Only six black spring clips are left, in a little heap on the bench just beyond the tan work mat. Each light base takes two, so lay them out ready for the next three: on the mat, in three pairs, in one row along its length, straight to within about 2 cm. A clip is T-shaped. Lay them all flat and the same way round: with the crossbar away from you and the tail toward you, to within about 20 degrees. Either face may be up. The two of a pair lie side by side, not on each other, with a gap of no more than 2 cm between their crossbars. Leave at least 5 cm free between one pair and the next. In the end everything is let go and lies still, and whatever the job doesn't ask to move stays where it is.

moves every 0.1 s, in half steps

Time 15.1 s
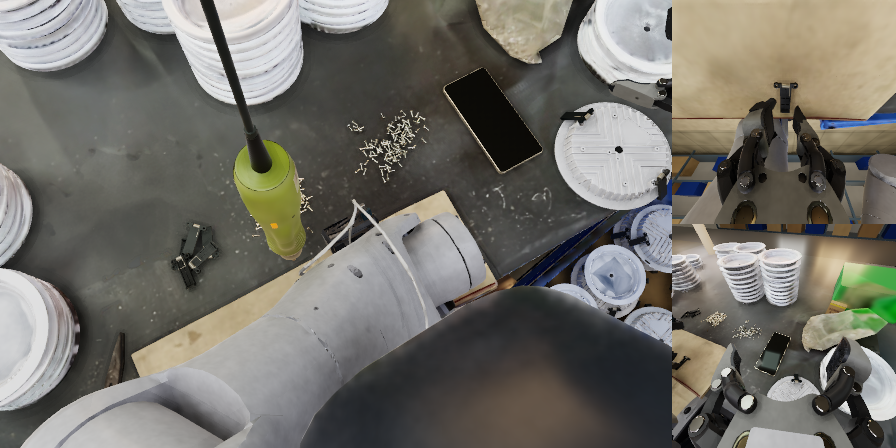C574 R586639343424523560562500578121e628684256 L520692275498600504588499548022e476575234

L501490503
hold
hold
L501500498499546502500
L500500500499594502500
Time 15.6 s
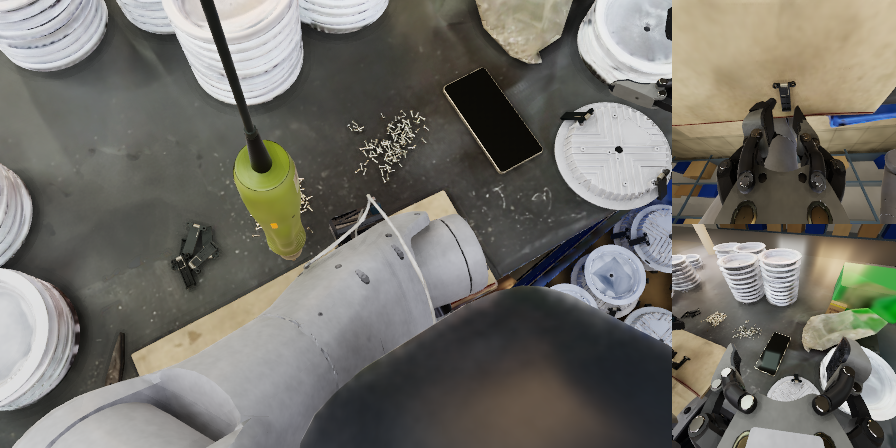C574 R586639343424523560562500578121e628684256 L519691275498600505593500538022e475575234

L505500498496614498500
L499500497497620501500
L494500499499620502500e475516514
L494500499501610503500e464524517
